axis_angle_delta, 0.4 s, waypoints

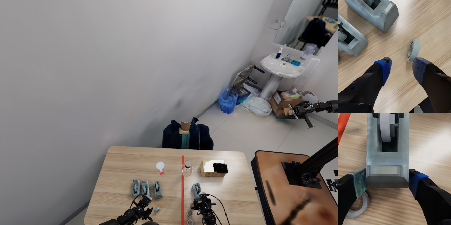R 284 -118 42, 73 15 -66, 21 -98 1, 46. L 198 212 103, 47 -41 -78, -60 -80 6, 28. Camera -69 66 1278, 68 4 -73, 6 -100 -1

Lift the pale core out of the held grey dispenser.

right position: 1.1 14.0 0.7; rotation: 0.11 -0.22 0.97 7.3; gripper: 0.1
left position: 8.6 -0.2 1.0; rotation: 0.11 0.40 0.91 21.7; gripper: 2.8
